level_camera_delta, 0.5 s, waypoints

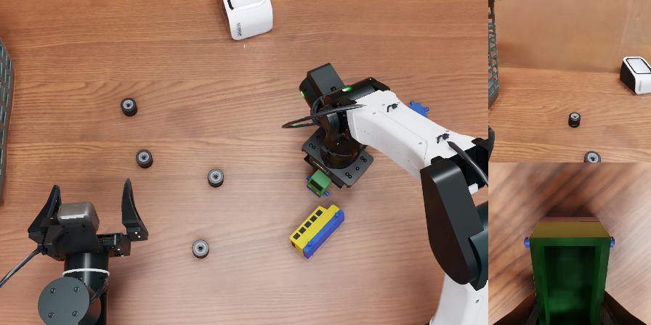R 167 898 298, 2 100 -5, 73 -5 -68, 32. L -200 727 210, -7 7 100, 99 -7 7, 97. Camera 916, 2 94 33, 100 -2 0

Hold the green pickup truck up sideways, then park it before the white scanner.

R497495505503552500468 L500500500
